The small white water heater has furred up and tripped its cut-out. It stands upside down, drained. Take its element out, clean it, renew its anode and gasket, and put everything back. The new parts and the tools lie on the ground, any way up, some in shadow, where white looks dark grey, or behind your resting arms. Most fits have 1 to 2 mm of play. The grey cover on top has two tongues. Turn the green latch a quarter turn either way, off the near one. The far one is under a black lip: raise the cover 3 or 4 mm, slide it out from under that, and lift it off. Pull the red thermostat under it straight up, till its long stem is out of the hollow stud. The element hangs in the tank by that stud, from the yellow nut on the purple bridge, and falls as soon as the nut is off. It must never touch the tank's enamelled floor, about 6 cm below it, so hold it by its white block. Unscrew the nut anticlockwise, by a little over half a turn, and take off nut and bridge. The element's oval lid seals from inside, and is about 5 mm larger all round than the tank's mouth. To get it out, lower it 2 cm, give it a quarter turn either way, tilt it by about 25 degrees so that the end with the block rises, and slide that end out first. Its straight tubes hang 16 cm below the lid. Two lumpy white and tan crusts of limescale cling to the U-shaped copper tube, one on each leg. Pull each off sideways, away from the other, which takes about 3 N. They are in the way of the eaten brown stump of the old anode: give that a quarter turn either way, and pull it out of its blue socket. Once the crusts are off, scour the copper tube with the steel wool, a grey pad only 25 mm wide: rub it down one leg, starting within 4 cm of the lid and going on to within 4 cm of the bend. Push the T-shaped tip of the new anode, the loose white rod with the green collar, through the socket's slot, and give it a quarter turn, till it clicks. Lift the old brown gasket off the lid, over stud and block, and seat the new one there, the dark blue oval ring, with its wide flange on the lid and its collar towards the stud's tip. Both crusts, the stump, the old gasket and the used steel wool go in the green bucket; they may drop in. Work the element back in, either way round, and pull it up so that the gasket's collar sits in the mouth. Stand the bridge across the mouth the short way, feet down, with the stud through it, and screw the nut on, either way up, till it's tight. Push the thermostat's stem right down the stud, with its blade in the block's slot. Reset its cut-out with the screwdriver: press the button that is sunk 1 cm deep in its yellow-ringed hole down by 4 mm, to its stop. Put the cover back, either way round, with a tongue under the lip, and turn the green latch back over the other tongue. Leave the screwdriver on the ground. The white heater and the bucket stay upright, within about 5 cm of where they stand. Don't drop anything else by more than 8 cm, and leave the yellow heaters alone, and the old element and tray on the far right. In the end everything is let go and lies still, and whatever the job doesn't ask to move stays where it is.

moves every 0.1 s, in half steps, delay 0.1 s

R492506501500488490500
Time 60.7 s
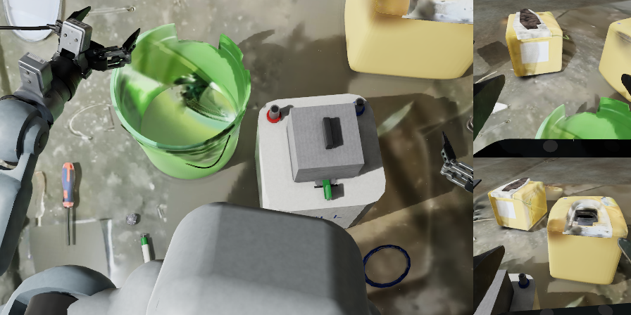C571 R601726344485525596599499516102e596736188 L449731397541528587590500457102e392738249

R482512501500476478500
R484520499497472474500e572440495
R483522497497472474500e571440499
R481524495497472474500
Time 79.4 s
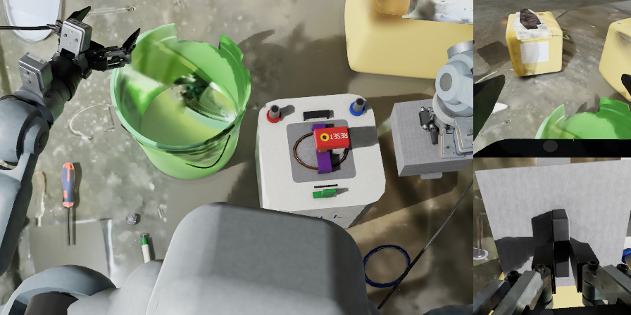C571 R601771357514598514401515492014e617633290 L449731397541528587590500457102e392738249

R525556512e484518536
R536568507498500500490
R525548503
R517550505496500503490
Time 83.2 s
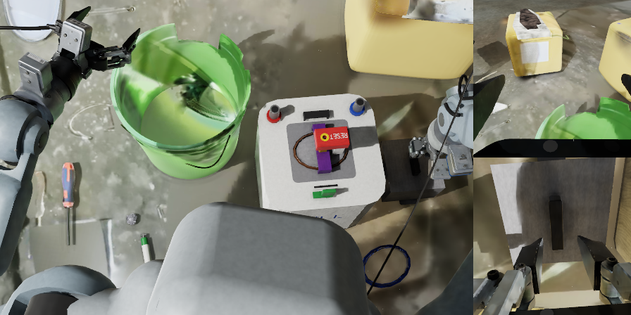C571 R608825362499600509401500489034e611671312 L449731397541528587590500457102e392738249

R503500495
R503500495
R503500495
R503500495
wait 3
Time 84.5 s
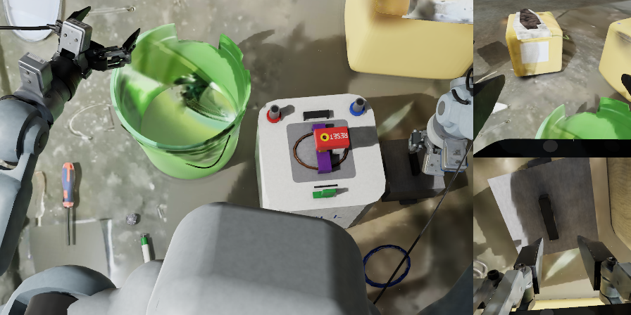C571 R605814361501600509401500514034e614663308 L449731397541528587590500457102e392738249

R460430503501536504500
R460430505503534504500
R458432506503534504500
R454436503501536504521
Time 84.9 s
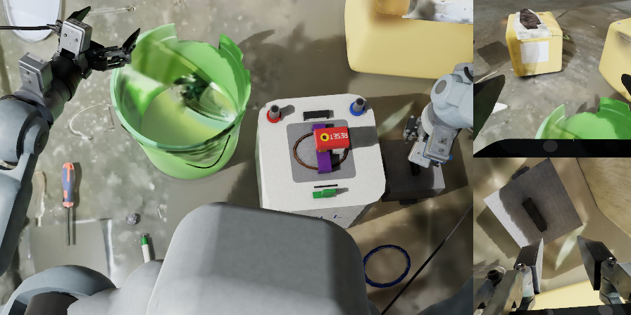C571 R598801361502600509408498540034e615654305 L449731397541528587590500457102e392738249

R449438501501536504521
R443440501501534504515
R441442499499534504500
R437442500499534504500
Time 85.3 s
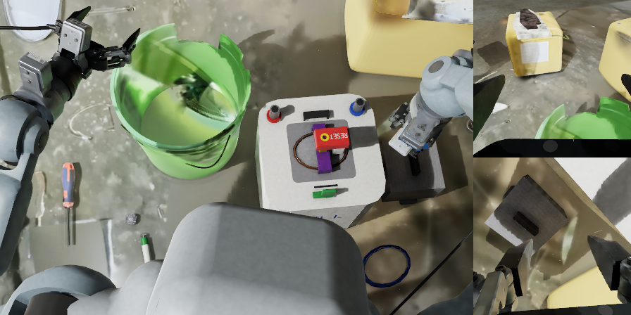C571 R588789361502600508423496564054e614647302 L449731397541528587590500457102e392738249

R433444502498534502500
R431446499498534502500
R430448497498534502500
R430452495498534502500
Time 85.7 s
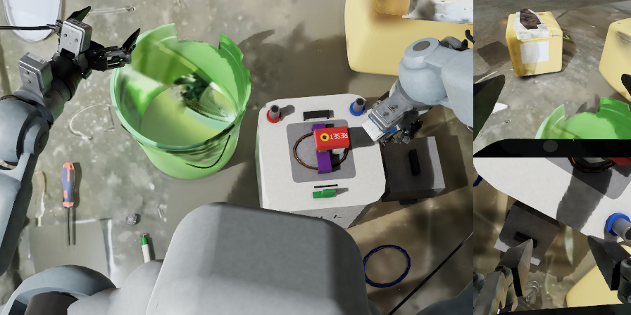C571 R576779360502600505443497582054e612642302 L449731397541528587590500457102e392738249

R428456493498532502500e489490504
R425464492497532505500e487496508
R425470490497532505500
R452484495498520502500
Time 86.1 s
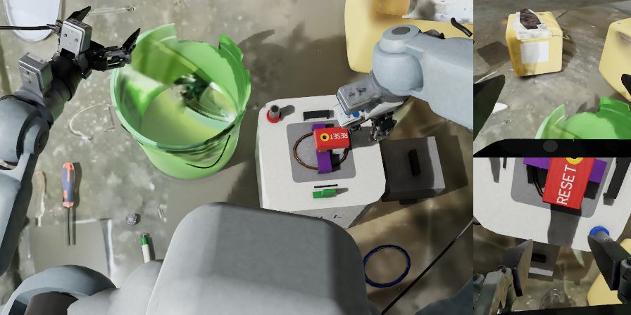C571 R562771359501600503466498594054e609640303 L449731397541528587590500457102e392738249

R456490494498514502500
R456494494496518503500
R452494495496516503500
R463496497498514502500
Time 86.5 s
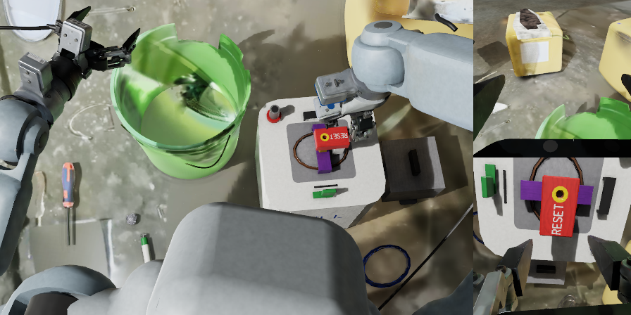C571 R554769357500600500478500597054e607640305 L449731397541528587590500457102e392738249

R478498502500508502500
R482500499500506502500e479486508
R481502497498508500500e471482509
R486500499500506498500
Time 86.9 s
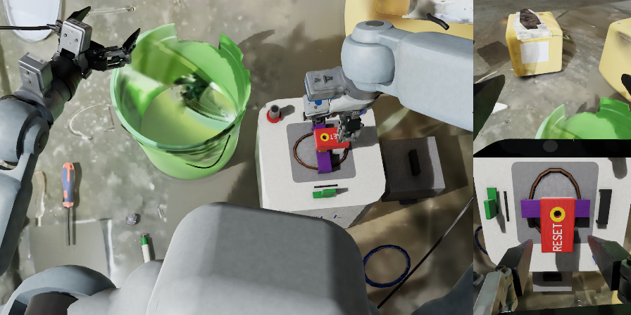C571 R550769356498600500484500599054e605639306 L449731397541528587590500457102e392738249

R486500501500506500500
R484498499500506502500
R479500498498506502500e471482508
R483502495e465476509
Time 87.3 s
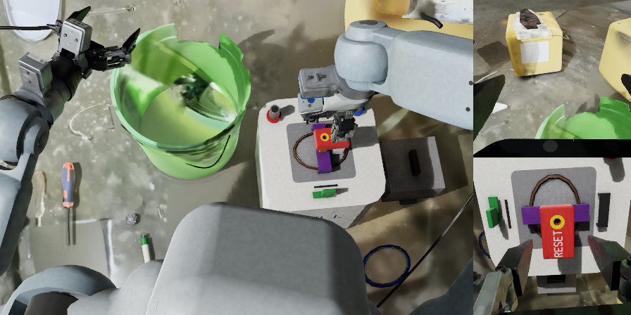C571 R547769355497600499489501599054e602638307 L449731397541528587590500457102e392738249

R496498503
R501498504
hold
hold
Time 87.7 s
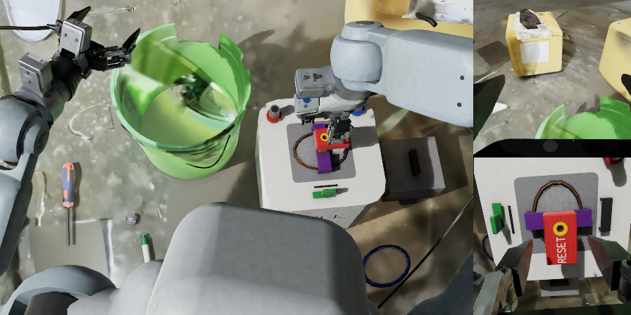C571 R546769356498600499489501599054e598636309 L449731397541528587590500457102e392738249

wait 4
R498522502
R498540502500502498500
R500542498
R502534498
R502528500e484504511
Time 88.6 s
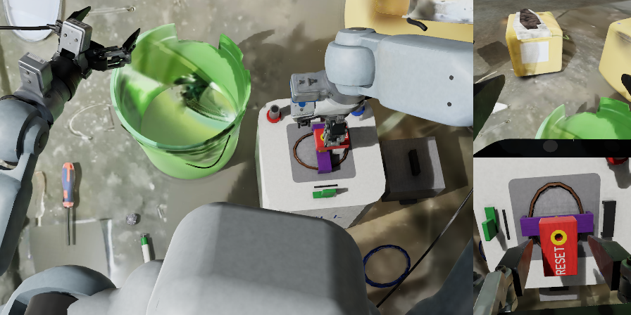C571 R546776356498600499490501599054e597639311 L449731397541528587590500457102e392738249

R502526498e481502510
R504516497
R504514499
R500516498
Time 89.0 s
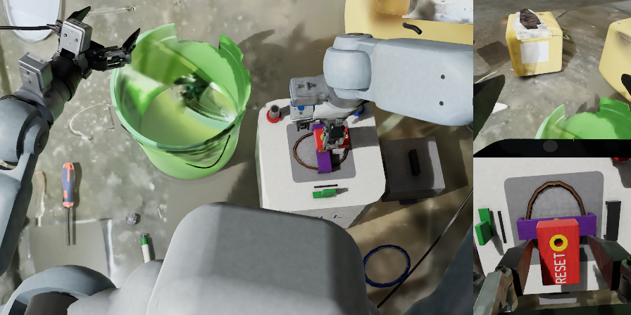C571 R546779356498600499490501599054e595640313 L449731397541528587590500457102e392738249

R500518498
R500518498
R502518498
R502512498500500500460
